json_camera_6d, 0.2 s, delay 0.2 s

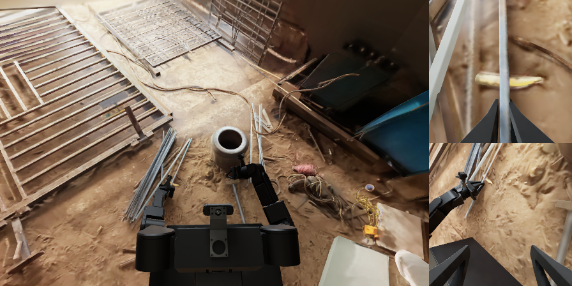R 97 185 1301, -69 30 66, 71 10 70, 70. L -298 296 1544, 11 -8 99, 95 29 -8, 10. Camera 1457, 2 -57 -82
{"right": {"position": [0.097, 0.185, 1.301], "rotation": [-0.144, -0.949, 0.280, 0.709, 0.098, 0.698], "gripper": 0.070}, "left": {"position": [-0.298, 0.296, 1.544], "rotation": [0.277, -0.955, -0.110, 0.955, 0.286, -0.079], "gripper": 0.010}}

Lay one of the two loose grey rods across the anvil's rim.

{"right": {"position": [0.093, 0.184, 1.301], "rotation": [-0.128, -0.950, 0.286, 0.702, 0.117, 0.703], "gripper": 0.070}, "left": {"position": [-0.297, 0.284, 1.530], "rotation": [0.265, -0.954, -0.140, 0.956, 0.279, -0.094], "gripper": 0.000}}
